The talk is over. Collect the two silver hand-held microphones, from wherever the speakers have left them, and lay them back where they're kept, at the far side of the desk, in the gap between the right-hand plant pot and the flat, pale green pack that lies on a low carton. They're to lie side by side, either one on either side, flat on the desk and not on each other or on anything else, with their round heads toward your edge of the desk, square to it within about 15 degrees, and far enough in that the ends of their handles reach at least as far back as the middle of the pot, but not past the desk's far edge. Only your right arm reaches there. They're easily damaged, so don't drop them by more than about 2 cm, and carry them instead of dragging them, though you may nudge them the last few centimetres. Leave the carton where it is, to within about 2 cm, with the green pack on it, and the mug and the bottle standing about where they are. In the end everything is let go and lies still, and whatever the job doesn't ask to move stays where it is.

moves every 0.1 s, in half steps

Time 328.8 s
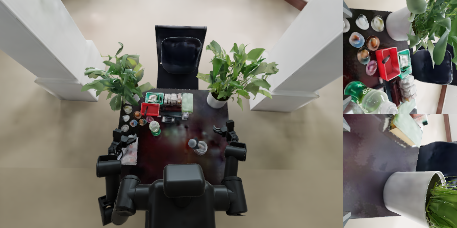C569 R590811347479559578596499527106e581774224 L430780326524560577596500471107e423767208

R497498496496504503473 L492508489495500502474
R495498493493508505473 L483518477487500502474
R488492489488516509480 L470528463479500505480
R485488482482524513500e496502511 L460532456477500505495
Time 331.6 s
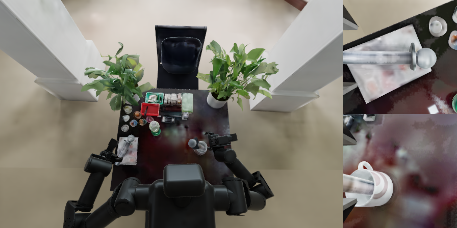C569 R560795310474595514514518403080e616757231 L405809288510597521590501456081e394737202

R478454477482520520500e540460543
R480458482484514516500e529468534
R488466489489512512500
R488474489492510511500 Le493488501
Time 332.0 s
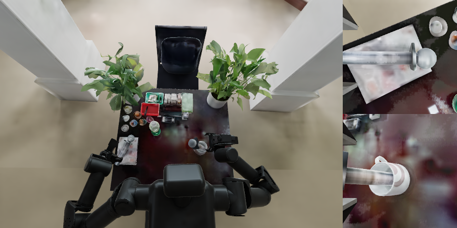C569 R557788306464593507501508400080e621752236 L405809288510597521590501456081e393737202

R487478491493510512500 Le493486501
R490480492494508511500e512484507 L496500500
R492486493495506509500e516480509
R499488497497506505500
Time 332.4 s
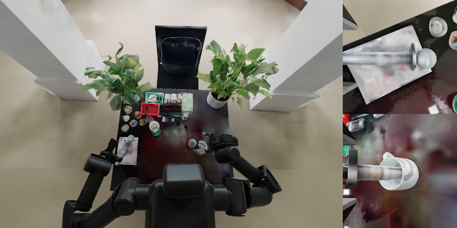C569 R555785304458590505495503400080e622750237 L404809288510597521590501455081e393736203

R496490498497504505500
R496490495497504505500
R494490494496506507500e514482503
R494492494496506507500e516480504
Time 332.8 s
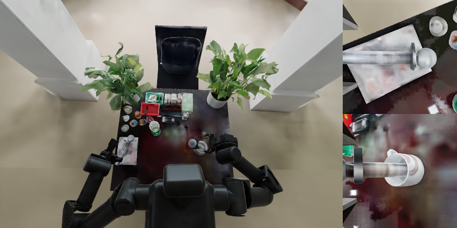C569 R553783303453588504491500400080e623749238 L405809288510597521590501456081e392736203

R502492501 Le493488501
Le493490501
hold
hold
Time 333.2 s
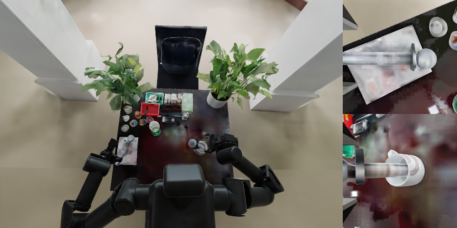C569 R553782303453588504490500400080e624748238 L404809288509597521590501455081e392735203

hold
hold
hold
hold
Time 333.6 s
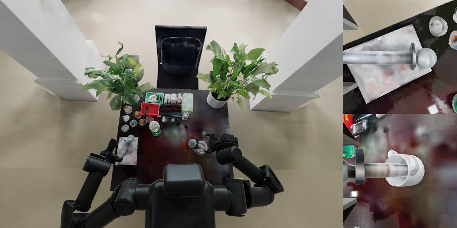C569 R553782303453588505490500400080e624748238 L405809288510597521590501456081e392735203

L503504506500500500479
L507510515501500498479
R497510501500500500480 L516520529501500498486
R497522501500500500480 L522526539
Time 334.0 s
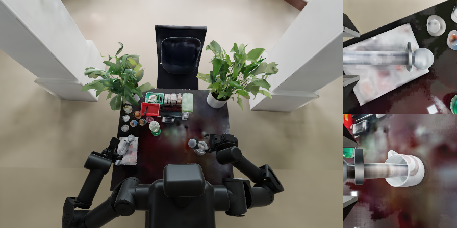C569 R553783303453588505491501400068e624748238 L406812292510597521590500456061e392737207

R493540501500500500486 L526526544
R490552501 L525526546
R488556500498498499500 L524526540
R488554500e490510501 L519528536e496512541
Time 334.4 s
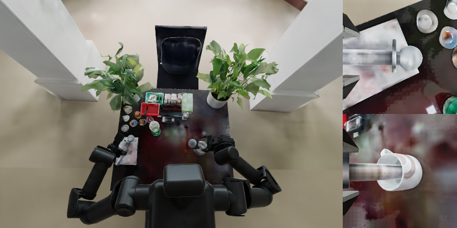C569 R551793304454589505491501400060e622751236 L411818300510597522590500456061e392743216

R487548499 L515530527e495504534
R486542501498500499500 L509530521
R485536503 L510532515
R484532500 L507530513
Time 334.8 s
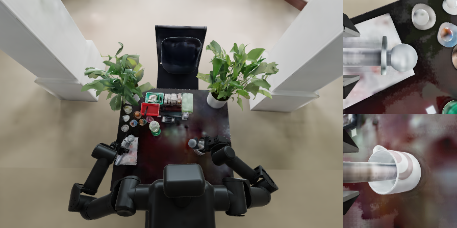C569 R549801304454589505491501400060e620753237 L413824303510597522590500456061e392745221

R490520501 L503520506
R491518500 L504516505
R490518501 L503518506
R491518500 L504518505e495496509
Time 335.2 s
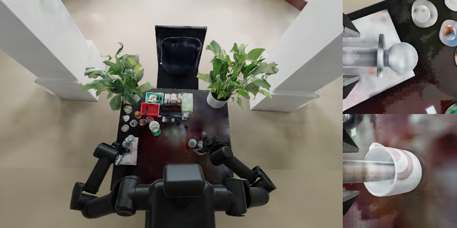C569 R547805304454589504491500400060e618754237 L414828304511597522590500456061e392746222

R492514502 L503512504e493494508
R494512503 L500510504
R493512501 L502510505
R495512502 L500510504
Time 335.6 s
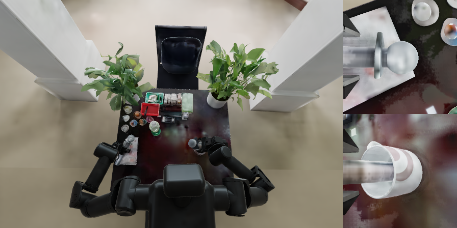C569 R546807305454589504491500400060e617755237 L414830305510597521590500456061e392745223

R493510501 L503508504
R495508502 L503508504
R497506501500500500460 L503504504501500498460
R499504502501500498460 L501502503501500498460
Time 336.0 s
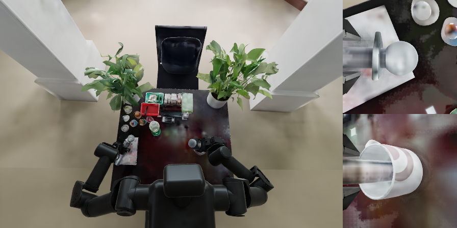C569 R545808305455589504491500400043e617756237 L414831305511597522590500456040e392746224

R499502502501500498460 L500500500500500500460
R499500502500500500463 L501500498500500500470
R499500502500500500463 L501500498500500500474
R499500502500500500463 L501500498500500500474
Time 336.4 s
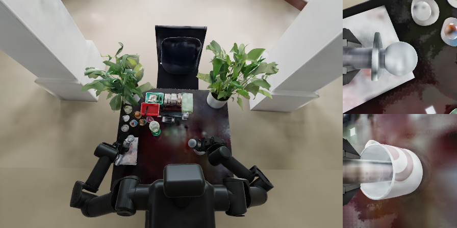C569 R545809305455589505491501400037e617756237 L414831305511597522590500456027e392745223

L501500498500500500474
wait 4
R496480500 L504482500
R491460500 L507464499498504499490
R485438503 L523460504502510496490
R482428504 L532466499502514496490
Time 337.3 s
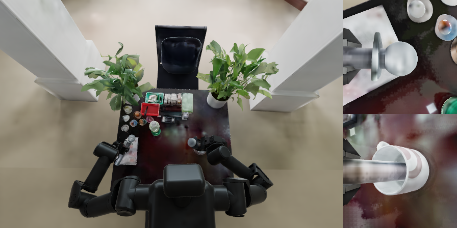C569 R543800305455589504490499400037e617755242 L417826304513597521588499452027e391744224

R484430505 L539474496502516496490
R486430513504492497490 L543482496502518496490
R488430518506488494490e516458579 L555492496500520496490
R491440520507490495490e516456570 L547496498500516496490
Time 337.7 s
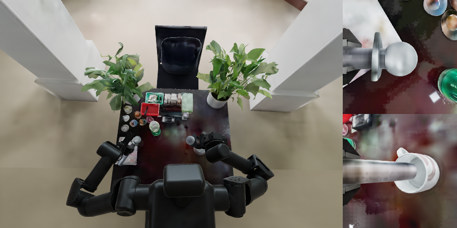C569 R540787306457590503495501400037e618751253 L426823303518597519581496442027e389742225

R503462540510482490490 L552494501502518496490e490486526
R509478558511472483490 L562494500502524496490e491488534
R516494570512470482490 L572496498500528496490
R518508571514470483490e508454548 L573498499500526496490
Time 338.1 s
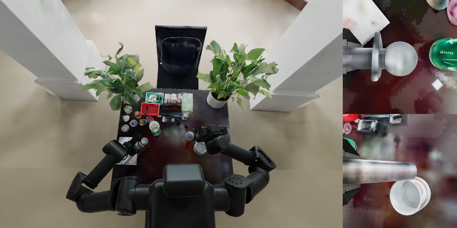C569 R541784317465594502516508402037e619743264 L439823302523596515571494430027e389741231

R522520569514472483490e508458539 L574496502500524496490
R523522570514472483490 L573496504500524496490
R519528565513470484490 L577496506502524496490
R518532562513470484490 L577498506501524498490
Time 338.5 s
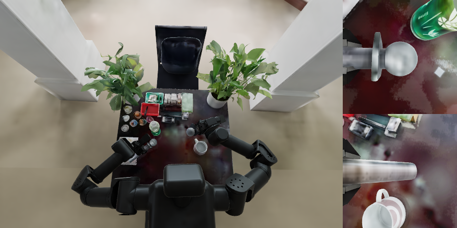C569 R544790330476597505539514409037e619738270 L453823301527596511558493419027e392745239

R516534561513470484490 L577496506501524498490
R515534561513470484490e490478531 L575496509501524498490
R514536562514470487490e489478533 L575496509501524498490
R516534561512470486490 L574498511503522499490
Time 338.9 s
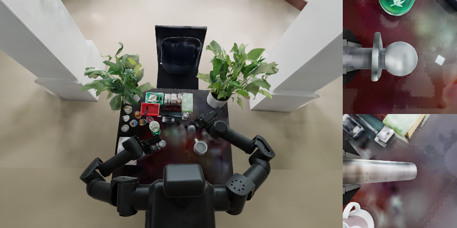C569 R547798342484598510560518422037e616735276 L468823302529595506544492410027e397750249

R516536559512470486490 L572498510502520501490
R511536559514470487490 L572498510502520501490
R513536555512470486490 L572496514504522502490
R512534552512470486490 L570498513503520504490
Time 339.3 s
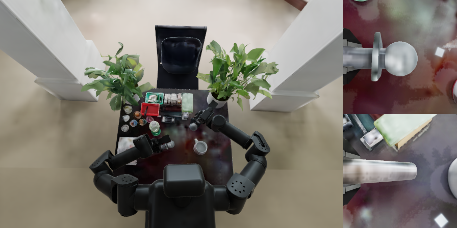C569 R549806353491598517578517440037e611734282 L483824304528596503531494405027e406754261

R512528550515472485490 L567498516503520504490
R510526544513472484490 L562498516504520502490e541494563
R507522541512470486490 L554498518505518503490
R507520541514470487490 L551498519504518505490
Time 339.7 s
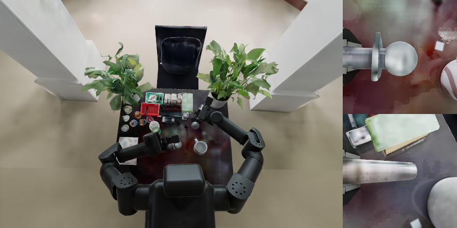C569 R551812362497597526591513461037e606733287 L495824306526596501518496402027e414754272

R508518536515472485490 L546500516504518505490
R505516532515472485490 L541502516505518503490
R504512530516470488490 L535506515504514502490
R507510529516470488490 L531510515504510502490
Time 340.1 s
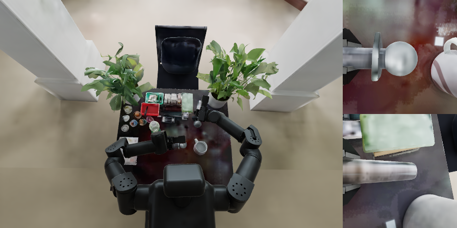C569 R552816368499593536598507483037e603731289 L503825308525597501507499400027e421753279

R505504516508484493490 L518506510504506502490
R501502514508486493490 L507512504
R501504519514480492490 L502518505
R501504514510484494490 L502518505
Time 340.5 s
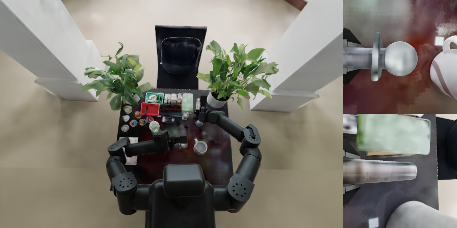C569 R553817372500590544600502496037e602731290 L505828309524597501505500400027e423753280

R501502507506490497490 L504514502
R501498507504492497490 L502512501
R501498507503494499490 L502512501e499494506
R502498508505496498490 L499512502e501494507
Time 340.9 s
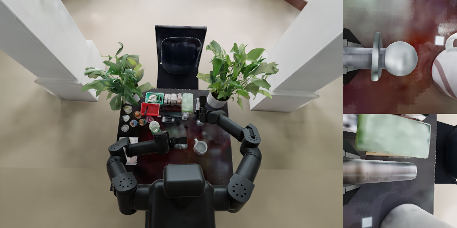C569 R554817373499589546600500502037e602730291 L505831308524597501505500400027e424753280

R500498504 L498504508
L499506506
L499508506
L500506504
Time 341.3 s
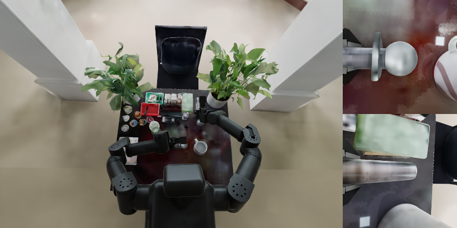C569 R553817373499588547600500503037e602730290 L505832309524597501505500400027e424753280

hold
hold
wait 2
R501504507
R500508512
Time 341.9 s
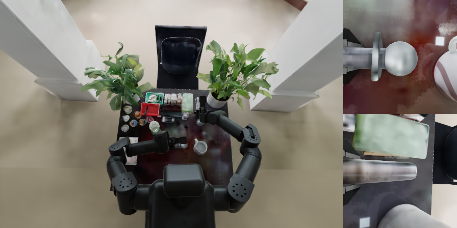C569 R554818374499588547600500502037e602730291 L505832309524597501505500400027e424753280

R502516522
R501524528
R502524530
R502522530
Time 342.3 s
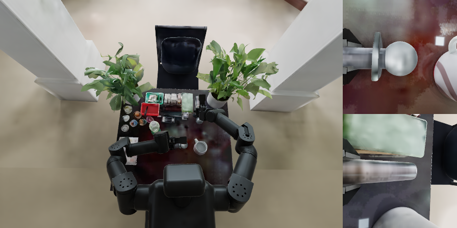C569 R553822379498588547600501502037e596732293 L505832309524597501505500400027e424753280

R503522527498498499490
R504522523
R504514514
R501514507
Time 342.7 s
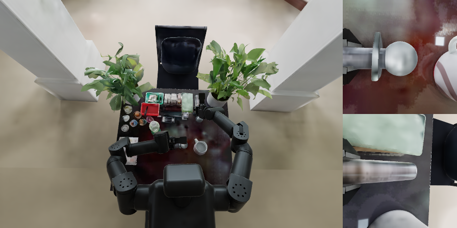C569 R554826383498588547600501503037e590733296 L505832309524597501505500400027e424753280

R500518504
R501518503
R501516503
R501514503
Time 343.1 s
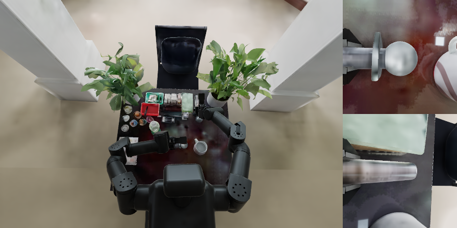C569 R554829384498588547600501503037e587734296 L505832309524597501505500400027e424753280

R500516500
R501514498
R501510498
R500506500500500500514
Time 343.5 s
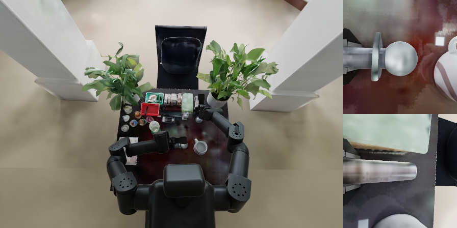C569 R554831384498589546600501503037e585735296 L505832309524597501505500400027e424753280

R499502502500500500511
R500502500500500500509
hold
hold
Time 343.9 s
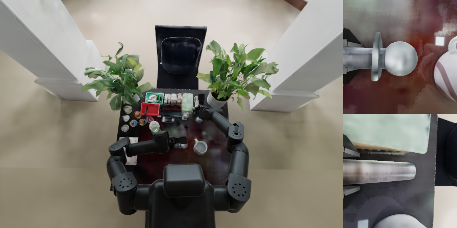C569 R554831384498588547600501503047e586735296 L505832309524597501505500400027e424753280

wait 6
R500480496 L500500500500500500534
R500460488 L500500500500500500534
R494440481502492501500 L500500500500500500529
R485436469502484501500 L498500499498500499510
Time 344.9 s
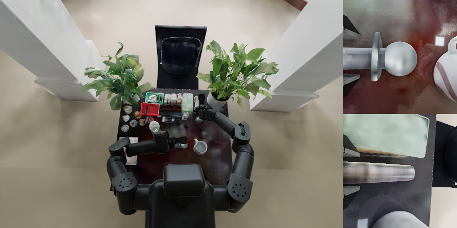C569 R553824380497589546600500507047e593732294 L505832309524597501505500400058e424753280

R488452475502486501500
R479468468501480503533 L494488499
R471476452501472503533 L494474499
R469482444500470500522 L489450499500500500540
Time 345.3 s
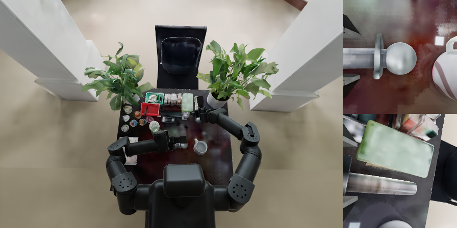C569 R548818372488588546597501523077e602728292 L504828309524597501505500400065e423752281

R471486445500472500505e532498479 L482434499500500500540
R478490461499480502500e523504483 L485446503501500498536
R478492461501482503500 L477450504501500498518
R474492456502478501500 L462446498500500500507
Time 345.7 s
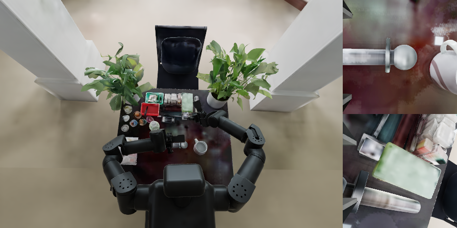C569 R544816363480588544592502539079e607727289 L500817309524597501505500400106e418747282

R477496458499480502500 L467450502e466462509
R479494459499480502500 L462456502e461458504
R476492453502476501500 L451452505
R480494462500480500500 L461464501
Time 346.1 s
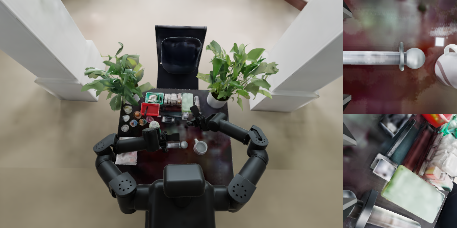C569 R539815354473588540585503553079e610726287 L491808309524597501505500400106e409739282

R480496457500478500500 L462464502
R475492450502474501500 L453458499
R481496460500482500500 L464468503
R481496460500482500500 L467468502
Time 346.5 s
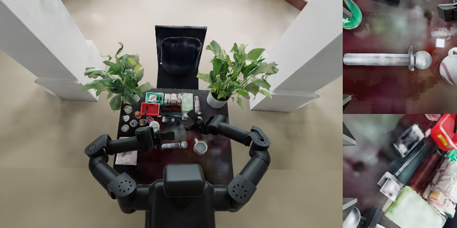C569 R534814345467587536576502565079e612725285 L483801309524597501505500400106e402733279

R474494447502474501500e512504486 L458462498
R469494433501468503500e515506485 L448456503e454442479
R468494434501470503500 L450456500e458442477
R472494439502470501500 L450456504
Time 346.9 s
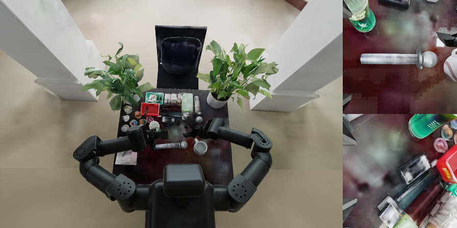C569 R528814333459587529560502580079e614726283 L474793309524597501505500400106e394723275

R474496440500470500500 L454458500
R478494449502470501500 L468470501
R479494452502470501500 L478480502
R481494455501470503500 L489490499
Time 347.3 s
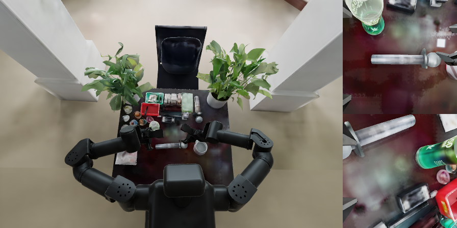C569 R524813322453586519540502591079e615724283 L468787310524597502505500400106e390718270

R481494460503470504500 L496496498
R484494466504472502500
R486494467502472501500
R492494482501484503500e503504495
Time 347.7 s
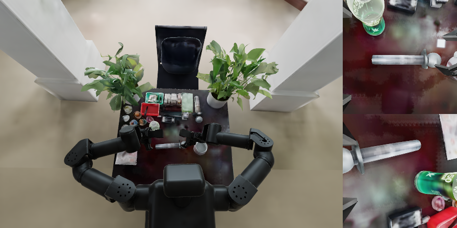C569 R521812316448585510522501598079e615723284 L468787310524597502505500400106e389718270

R491496484501484503500e503506495
R491498479501480503500
R489496483501482503500
R492496486502484501500
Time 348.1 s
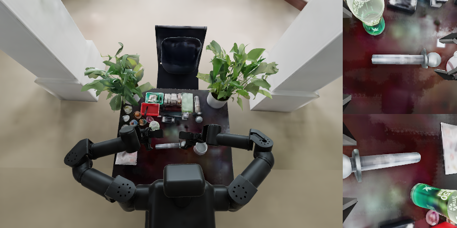C569 R519812312446584504509501600079e616723283 L468787310524597502505500400106e389718270

R492494489502486501500
R492494489501486503500 Le500488504
R492496489501486503500 Le500488504
R497498494502492501500 L496500507
